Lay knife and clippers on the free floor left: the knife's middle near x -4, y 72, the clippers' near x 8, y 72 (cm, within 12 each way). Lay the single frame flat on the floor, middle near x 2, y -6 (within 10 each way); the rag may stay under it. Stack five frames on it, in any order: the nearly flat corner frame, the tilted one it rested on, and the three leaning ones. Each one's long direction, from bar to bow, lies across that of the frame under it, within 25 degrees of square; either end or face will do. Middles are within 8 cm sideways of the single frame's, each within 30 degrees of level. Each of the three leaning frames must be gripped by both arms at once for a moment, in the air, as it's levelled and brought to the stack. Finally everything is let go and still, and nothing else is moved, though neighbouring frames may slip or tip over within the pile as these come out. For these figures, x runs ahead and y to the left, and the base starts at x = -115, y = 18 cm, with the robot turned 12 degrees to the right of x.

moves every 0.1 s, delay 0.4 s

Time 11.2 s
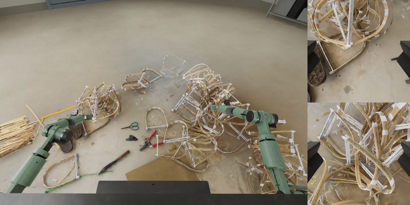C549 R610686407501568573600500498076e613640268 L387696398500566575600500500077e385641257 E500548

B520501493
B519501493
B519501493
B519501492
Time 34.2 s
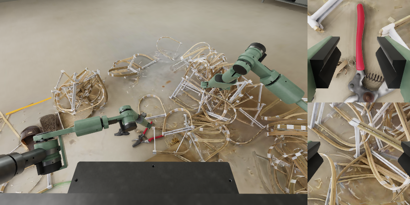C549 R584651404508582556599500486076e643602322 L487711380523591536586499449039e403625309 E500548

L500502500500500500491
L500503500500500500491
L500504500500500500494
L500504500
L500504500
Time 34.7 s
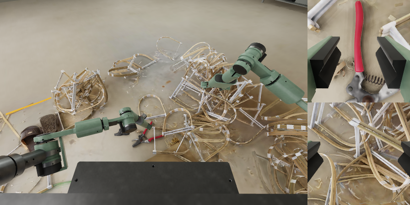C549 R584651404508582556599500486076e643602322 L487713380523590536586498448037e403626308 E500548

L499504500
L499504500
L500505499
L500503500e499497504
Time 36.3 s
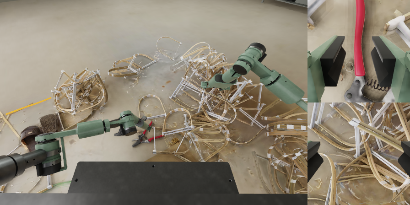C549 R584651404508582556599500486076e643602322 L487719380523590536586499449029e404625308 E500548

L500504500
L500504500
L500503500
L500503500
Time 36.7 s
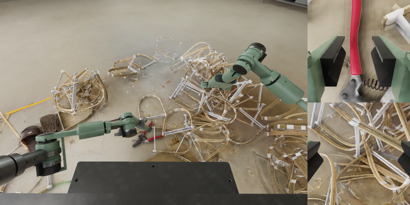C549 R584651404508582556599500486076e643602322 L487721379523591536586499448029e405625308 E500548

L499504500
L500505500
L500505500
L500503499
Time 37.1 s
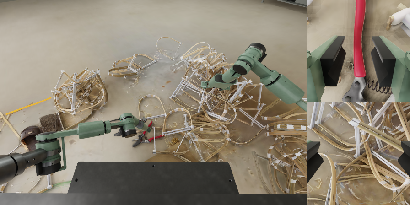C549 R584651404508582556599500486076e643602322 L487722380523591536586499449029e405625308 E500548

L500503500
L500504500e501497504
L500504500e500496505
L501504500
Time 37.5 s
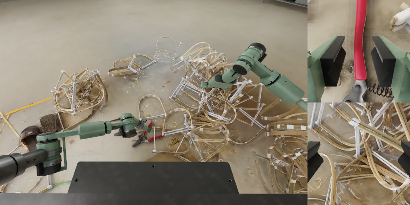C549 R584651404508582556599500486076e643602322 L487723380523590536586499449029e405625308 E500548

L500502500
hold
hold
hold
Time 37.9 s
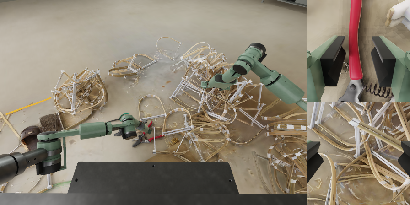C549 R584651404508582556599500486076e643602322 L487725379523591536586499448029e406624309 E500548

hold
Le497491511
Le495482522
L498499502e497477525
L498500501e499480521
hold
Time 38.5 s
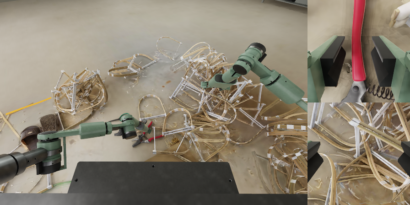C549 R584651404508582556599500486076e643602322 L488726379523591535586498449029e406623311 E500548

L497501501
L497502500
L497501500
hold
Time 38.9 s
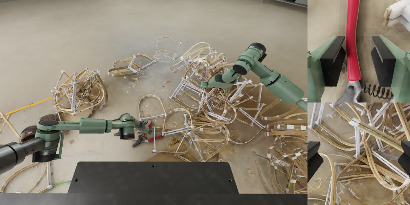C549 R584651404508582556599500486076e643602322 L488726379523590536585499447029e405618316 E500548

hold
hold
hold
hold
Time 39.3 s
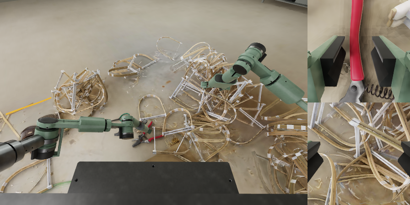C549 R584651404508582556599500486076e643602322 L487726379523591536586499448029e405616318 E500548

hold
hold
L500501500500499500472
L499501501500499501472
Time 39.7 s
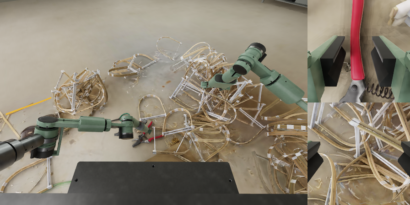C549 R584651404508582556599500486076e643602322 L487726379523591536586499449029e405616318 E500548

L499501501501500501483
L500501500501500500490
L500501500500500500490
L500500500500499500490
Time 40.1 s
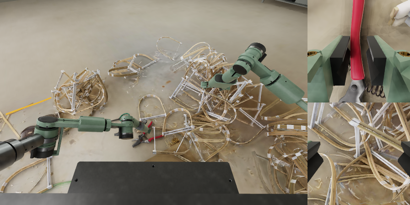C549 R584651404508582556599500486076e643602322 L487726379522591536586499449014e405616318 E500548

L500497500502499501490
L499494499504500502490
L496491498505500502490
L493491496505500502490
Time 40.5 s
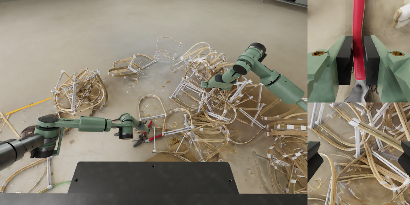C549 R584651404508582556599500486076e643602322 L486726380522590537586500449011e405616318 E500548

L483496492
L475500489
L472501488499500500490
L471500488
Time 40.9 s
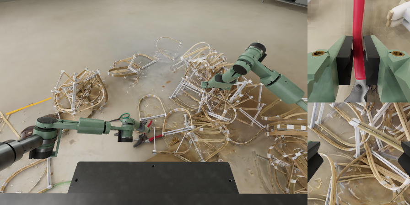C549 R584651404508582556599500486076e643602322 L485722379519588543586506450011e401617317 E500548

L472500488499500500490
L472501488499499499490
L469495491498499499490
L465489494
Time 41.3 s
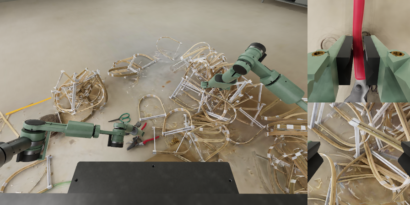C549 R584651404508582556599500486076e643602322 L474722373519589542586505449011e389618316 E500548

L463478501498498499490
L464469508498498499490
L466468510498498499490
L468469510498497499490
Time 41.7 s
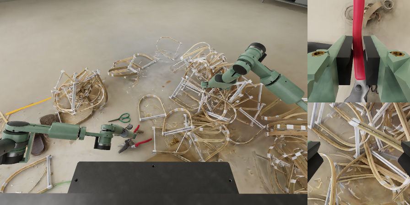C549 R584651404508582556599500486076e643602322 L463721369520589540586503449011e376617315 E500548

L476477507
L484484506
L492493503
L498498501
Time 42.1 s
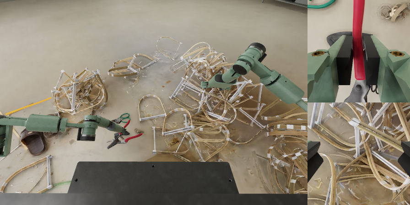C549 R584651404508582556599500486076e643602322 L447707371520591537588500452011e361608316 E500548

hold
hold
L487500495499497500490
L473500489500495500490
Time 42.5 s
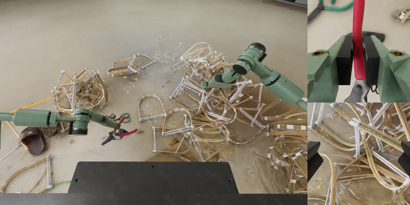C549 R584651404508582556599500486076e643602322 L443703373520591537588500452011e354604316 E500548

L468500488500495500490
L468500488500495500490
L468500488500495500490
L468500487500495500490
L460500484500493500490
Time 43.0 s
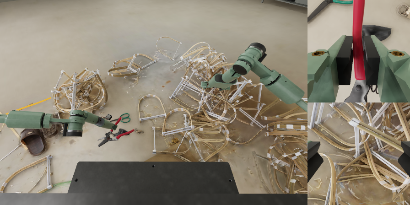C549 R584651404508582556599500486076e642602322 L436702370519591538590500456011e350603313 E500548

L453500481500492500490
L446500479500491501490
L443499477500491501490
L442499477500491500490
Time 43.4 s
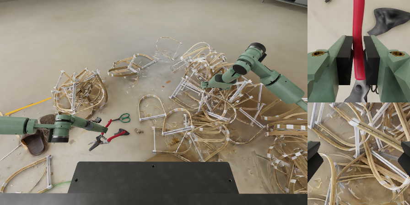C549 R584651404508582556599500486076e643602322 L419701364516590540594499465011e337600304 E500548

L442500477500491500490
L442500476499491501490
L442499476499491501490
L442499477500491500490
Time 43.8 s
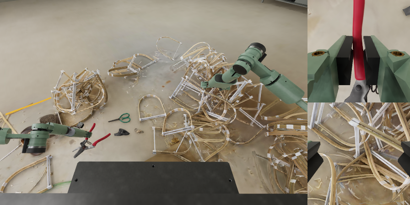C549 R584651404508582556599500486076e642602322 L396701355510590542598499478011e323594290 E500548

L442499476500491500490
L442499475500491501490
L442500476500491501490
L442500475499491500490
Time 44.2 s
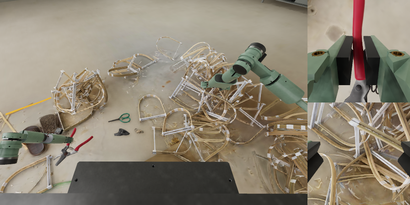C549 R584651404508582556599500486076e642602322 L371700345504591542600499493011e311582277 E500548

L442499475499491500490
L442499475500491501490
L443500475500491501490
L443500474499491501490
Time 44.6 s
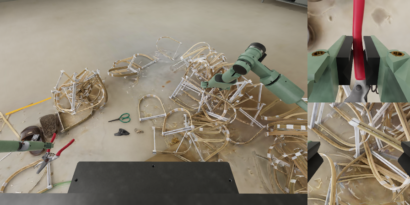C549 R584651404508582556599500486076e643602322 L350700336499591542600499506011e305571267 E500548

L443499474499492500490
L443499474499492500490
L442500473499491501490
L443500473499491500490
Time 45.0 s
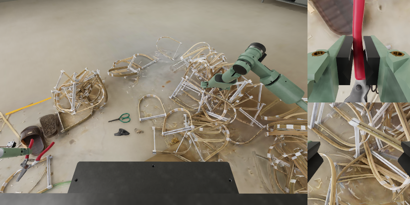C549 R584651404508582556599500486076e643602322 L322699325492591542597499522011e301558256 E500549

L444500473499491500490
L444500474500490500490
L444500475500490500490
L444500474500490500490
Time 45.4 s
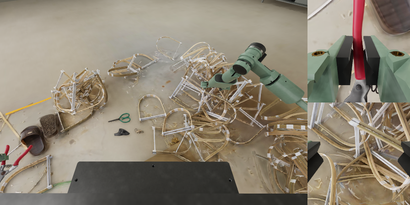C549 R584651404508582556599500486076e642602322 L297698316486591540594499535011e300553245 E500549

L445499475500490500490
L446507477500490500490
L447515478500490500490
L461532484500491500490
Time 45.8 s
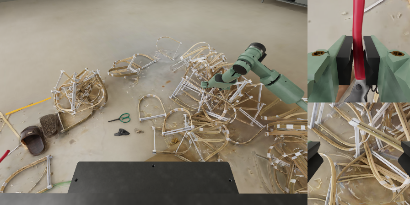C549 R584651404508582556599500486076e642602322 L272697306480591537588499548011e301556235 E500549

L474546490500492499490
L489545498501494499490
L498540503501496500490
L501528502
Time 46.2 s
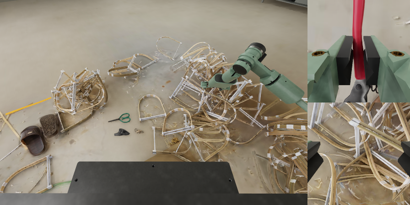C549 R584651405508582556599500486076e642602323 L251702296475591534581501559011e303564231 E500549

L502517502
L501512501
L500510501
L500506501
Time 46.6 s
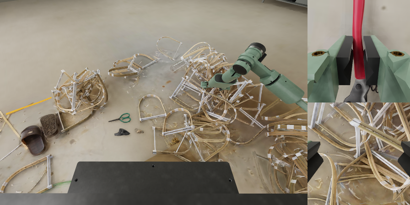C549 R584651404508582556599500486076e642602322 L247722294474591532576499565011e307584234 E500548

hold
hold
hold
hold
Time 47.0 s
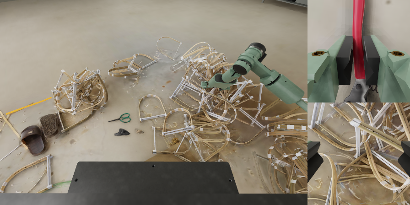C549 R584651404508582556599500486076e642602322 L247725294473591532576500565011e309589235 E500548

L500500500500500500540
L501500499500500500540
L500494499500500500540
L500489500500500500540
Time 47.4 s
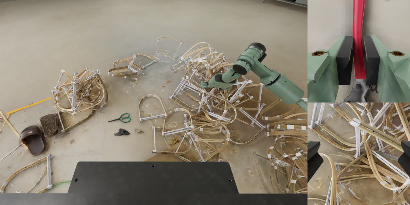C549 R584651404508582556599500486076e642602322 L247726294473591532576500565011e309589235 E500548

L500481500500500500526
L500475499500501500515
L502464498500503500500
L506454498500503500500
